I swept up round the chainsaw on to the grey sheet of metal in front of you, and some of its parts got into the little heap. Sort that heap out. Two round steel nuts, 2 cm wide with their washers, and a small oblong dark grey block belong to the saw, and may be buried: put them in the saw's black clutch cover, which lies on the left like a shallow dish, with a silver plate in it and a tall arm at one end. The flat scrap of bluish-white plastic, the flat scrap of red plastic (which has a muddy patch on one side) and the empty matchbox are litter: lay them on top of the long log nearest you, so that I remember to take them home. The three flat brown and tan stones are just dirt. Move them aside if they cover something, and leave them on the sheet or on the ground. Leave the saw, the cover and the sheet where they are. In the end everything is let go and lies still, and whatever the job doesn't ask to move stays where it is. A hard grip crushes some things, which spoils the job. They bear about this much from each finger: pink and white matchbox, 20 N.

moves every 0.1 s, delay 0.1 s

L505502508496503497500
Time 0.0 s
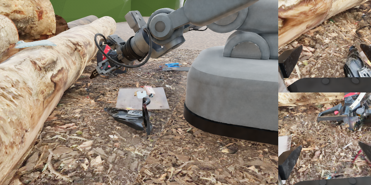C519 R522553611419558508509498600102e657460588 L466553454434557549557497582101e591469391

L510504516492506493500
L516504533486512488500
L520505543482515485500
L522502552481518484500
L524504554480519483500e326461453
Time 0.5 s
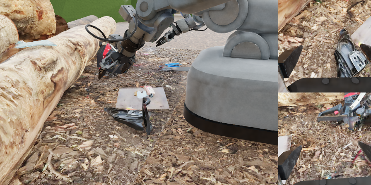C519 R522553611419558508509498600102e657460588 L476558468460583539571501570101e571469385

L526505551479521483500
L524511521480515487500e325439499
L531520504470516483500e308429540
L521519483470511487500e348433540
L529526487475513493489e376448544
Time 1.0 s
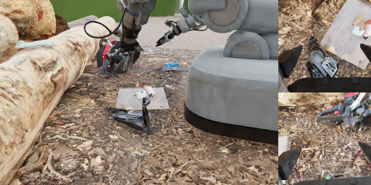C519 R522553611419558508509498600102e657460588 L486556499482589543585491553101e520464382

L533531492481515500489e400464545
L543534505488517504481e423483547
L551535522495519506487e442503549
L550530529500518505485e462515544
L541520528503513502491
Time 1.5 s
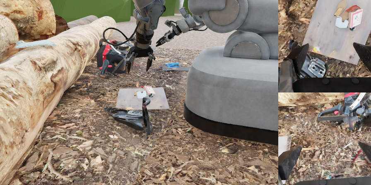C519 R522553611419558508509498600102e657460588 L501566508487592538594499535080e494462396

L521512521503506502492
L517508515502504500500
L508505506e494502509
L503502501e494498505
hold
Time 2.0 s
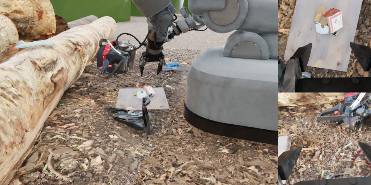C519 R522553611419558508509498600102e657460588 L511571516490590542597499525071e489468406

hold
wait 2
L500505509499495500500
L501509518498490500500
L503514532497485498494
L503519539496480498494e506544551
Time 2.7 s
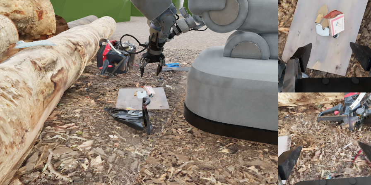C519 R522553611419558508509498600102e657460588 L511575521485592537593500538069e490476415

L501518540497480498493e508540552
L502517534496483498500
L498513523497488499500
L500509517499492500500
L498506506499495500500
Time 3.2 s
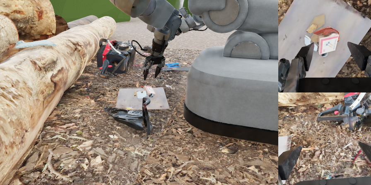C519 R522553611419558508509498600102e657460588 L512581536479594528580500560062e494490433

L501502503
hold
hold
hold
L500504500498500506500
L501507500496500513500
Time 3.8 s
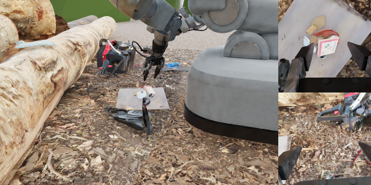C519 R522553611419558508509498600102e657460588 L510582537474593526578504563062e497494438

L509511501495502518500
L509513500494502521500
L508516498494501517500
L506517498495501513500e531519512
L498518496497501507500e525514498
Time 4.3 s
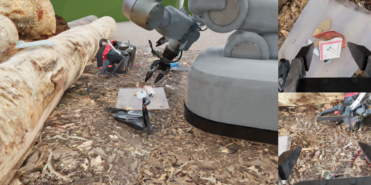C519 R522553611419558508509498600102e657460588 L512586538448583520574531560062e505501448

L499520494
L493515495
L494512496
L497507498500500501495e512505491
L499503498500500501495e514506490
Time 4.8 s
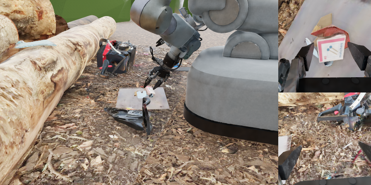C519 R522553611419558508509498600102e657460588 L510593537445581519573535559062e511504447

L502503497500499499495
L499501499500500499495
L499500500500500500495
L499500500500500500495
L500500500500500500495
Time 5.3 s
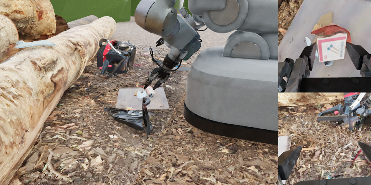C519 R522553611419558508509498600102e657460588 L511594536445582519573535559052e514505445

L500500501500500500495
L500500501500500500495
L500500500500500500495
L500500500500500500495
L500500500500500500495
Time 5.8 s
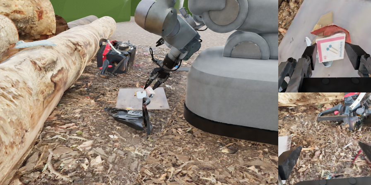C519 R522553611419558508509498600102e657460588 L511594536445582519573535559049e513505444

L499490500500501495506
L499480501500503491500
L485470503501505486500
L478467503501506482500
L459456503501506480500
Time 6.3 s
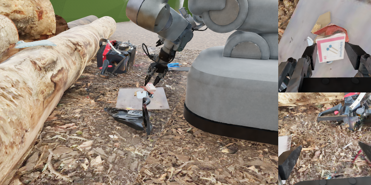C519 R522553611419558508509498600102e657460588 L508586535465592520582520553049e502496439

L454450505502507478500e438444480
L446443505502506487500e431430494
L444442503500505496500
L454445501499506499500
L454446499498504501500e456417509
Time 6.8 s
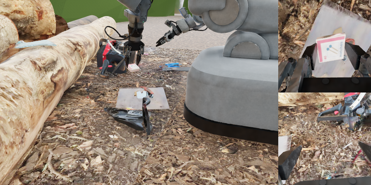C519 R522553611419558508509498600102e657460588 L487561537491597522589498545049e476465434

L454446498498504502500
L454446498499504502500
L454448496498504502500e484401514
L450449496497503502500e494396520
L444452496497503503500
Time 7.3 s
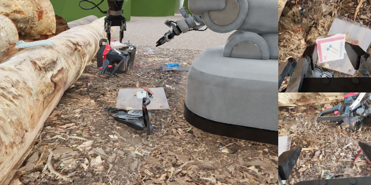C519 R522553611419558508509498600102e657460588 L468535537495598521592497538049e464423441

L439456495497503503500
L436465494497503502500e518425532
L430470494497503502500e519443535
L425481493497502502500
L424489494498501502500
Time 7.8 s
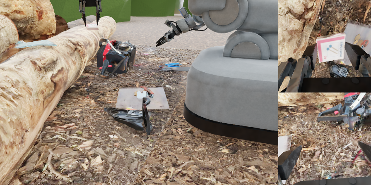C519 R522553611419558508509498600102e657460588 L439518537496598518595499530049e468392456

L427498495498501501500
L430503495498501501500e496516533
L438505496498501501500e496520532
L445505495
L459513497
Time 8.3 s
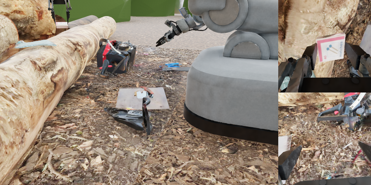C519 R522553611419558508509498600102e657460588 L409519536497599516596499526049e467397468

L471522497
L486523497
L495520497
L498510499
L500505499
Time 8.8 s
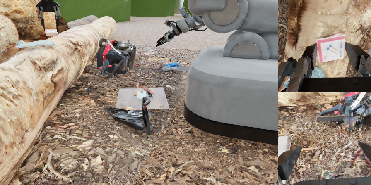C519 R522553611419558508509498600102e657460588 L402527535496599516596500527049e466407473

hold
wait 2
L499504502
L499508505
L501511504
L501511501
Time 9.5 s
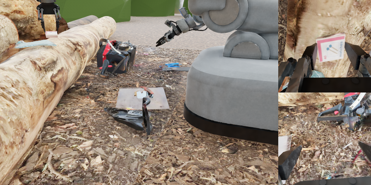C519 R522553611419558508509498600102e657460588 L402529536495599515596500527049e465409474

L500506500500500499514
L500502501500501500512
L499500500500501500508
hold
hold
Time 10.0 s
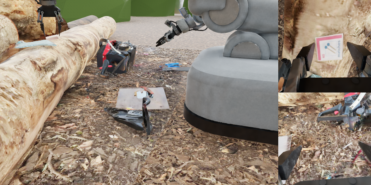C519 R522553611419558508509498600102e657460588 L402531537496599516596500527060e465410475

hold
hold
L500490500
L500479500
L508468501501502501500
L517466500501504501500
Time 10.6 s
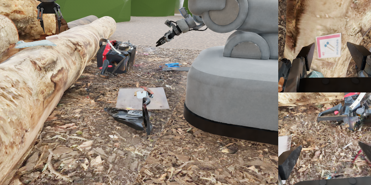C519 R522553611419558508509498600102e657460588 L403525537496599515597500526060e466405473

L542480501502507499500
L561494502503509499500
L575504501503510498500
L576505502503510498500
L574509502503510498500
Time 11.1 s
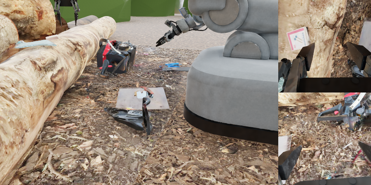C519 R522553611419558508509498600102e657460588 L425520537497598520599501514060e469392464

L572514501503509498500
L570522500503509498500
L568527500503510498500
L564533500502510498500
L561537499502510499500
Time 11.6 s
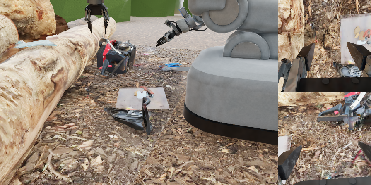C519 R522553611419558508509498600102e657460588 L457530538501597525600500497060e469391459

L558542500503510499500
L558545499502509498500e486543503
L555547497501509498506e486550502
L556546500503508498506
L553545501503508498505
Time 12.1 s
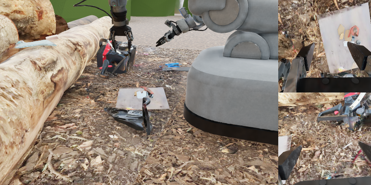C519 R522553611419558508509498600102e657460588 L483552538505596529598501481063e464409462

L554546499502509498500e496556506
L545541498502508499500e497556499
L540536500502506498500
L529531501501503499500
L521531500e504541497
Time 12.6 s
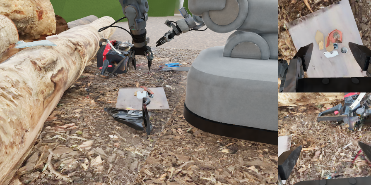C519 R522553611419558508509498600102e657460588 L506572539511594532595500467066e462432466

L512525499e504537489
L508519501
L502509503
L500503501
hold
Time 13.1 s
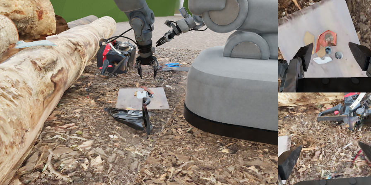C519 R522553611419558508509498600102e657460588 L511582538511594532594500467066e464445463

L498499501
L499499501
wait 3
L496502498504497498500
L494504496508494496500
L492510487511490493500
L491512484514488491500e506522445
L489514481515487491500e511525443
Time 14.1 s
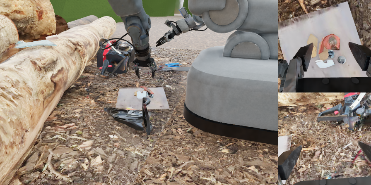C519 R522553611419558508509498600102e657460588 L507583537514586550598497478066e465449452

L489513483515486490500
L489512485515487490495
L487514484515487491495
L490513486514488492493
L492512488513489493500
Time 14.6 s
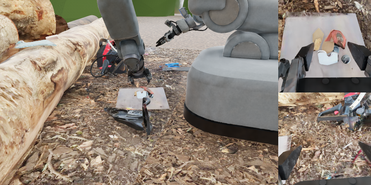C519 R522553611419558508509498600102e657460588 L503587532513567573599485496062e471460432

L496516492507493496500e518525485
L499522492502496498500e515522492
L502519498
L504517500
L505513502
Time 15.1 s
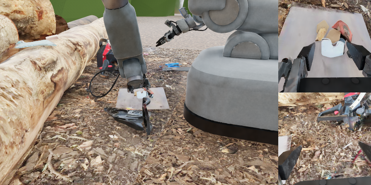C519 R522553611419558508509498600102e657460588 L501594529509559580598480504059e479470427

L504511501
L503507500500500500495e507508496
L502503500500501500495e506505493
L500501499499500500490
L499501499499500500490
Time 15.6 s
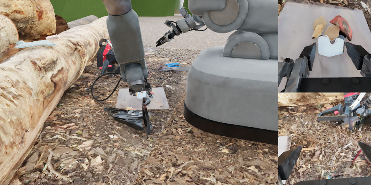C519 R522553611419558508509498600102e657460588 L503598529510559580598480503053e481474428

L501500500500500500490
L500500500500500500490
L500500500500500500490
L500500500500500500495
L500490500500500500495
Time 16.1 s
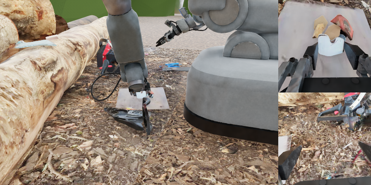C519 R522553611419558508509498600102e657460588 L503598529510559580598480503046e480472426

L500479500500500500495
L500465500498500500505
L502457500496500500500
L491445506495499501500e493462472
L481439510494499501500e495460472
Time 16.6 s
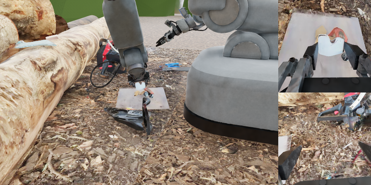C519 R522553611419558508509498600102e657460588 L501585528509564577598481505046e477463421

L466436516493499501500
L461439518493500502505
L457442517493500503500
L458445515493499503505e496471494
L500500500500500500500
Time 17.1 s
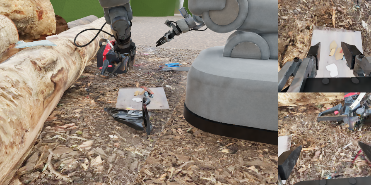C519 R522553611419558508509498600102e657460588 L482555533505576564598485510037e474444414

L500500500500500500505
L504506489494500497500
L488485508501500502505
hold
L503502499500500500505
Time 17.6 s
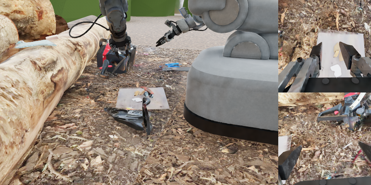C519 R522553611419558508509498600102e657460588 L481555534505576565598485510031e474442413

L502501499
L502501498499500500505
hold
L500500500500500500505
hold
